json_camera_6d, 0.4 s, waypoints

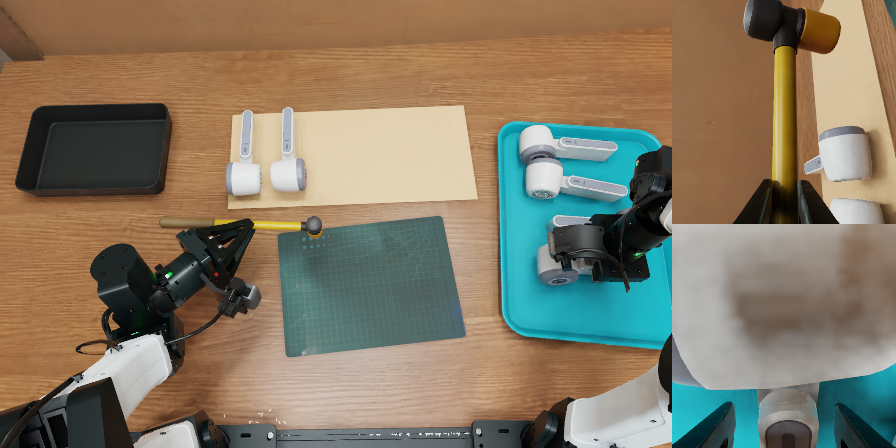R 431 67 782, 8 41 91, 5 -91 40, 48. L -134 9 704, 70 -60 39, 0 55 84, 13. Camera 801, -2 -35 -94
{"right": {"position": [0.431, 0.067, 0.782], "rotation": [-0.995, -0.012, 0.096, 0.050, -0.913, 0.405], "gripper": 0.048}, "left": {"position": [-0.134, 0.009, 0.704], "rotation": [0.710, 0.589, -0.386, 0.004, 0.546, 0.838], "gripper": 0.013}}

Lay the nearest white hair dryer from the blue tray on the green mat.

{"right": {"position": [0.428, 0.070, 0.789], "rotation": [-0.996, -0.005, 0.089, 0.042, -0.908, 0.416], "gripper": 0.047}, "left": {"position": [-0.135, 0.008, 0.703], "rotation": [0.712, 0.586, -0.385, 0.003, 0.546, 0.837], "gripper": 0.000}}
